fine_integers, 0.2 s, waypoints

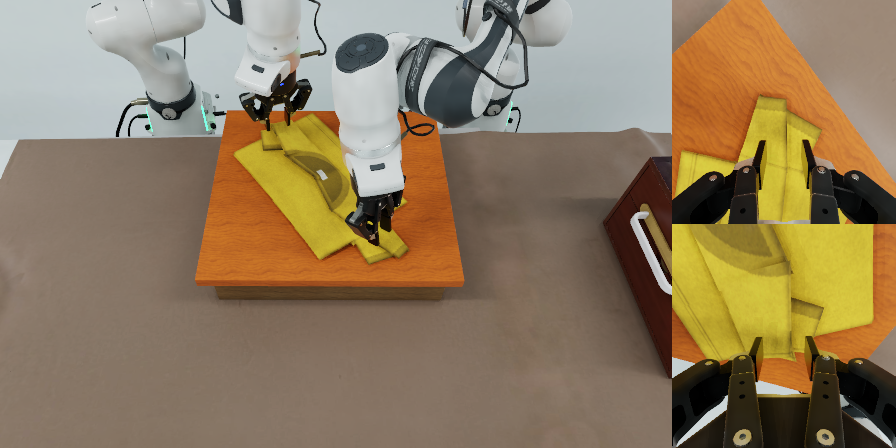R 271 -122 168, -15 -6 -99, 33 -94 1, 40. L 541 63 153, 12 13 -98, 76 -65 0, 35. Camera 1051 -40 870, -59 3 -80, 4 100 1
27099,-12160,16783,30546,5168,-2508,3980,54113,6291,15269,-27806,-12808,-2459,3540

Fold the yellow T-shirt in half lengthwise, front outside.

27217,-12007,16370,30546,5163,-2583,4040,54039,6485,15063,-27806,-12808,-2459,3579
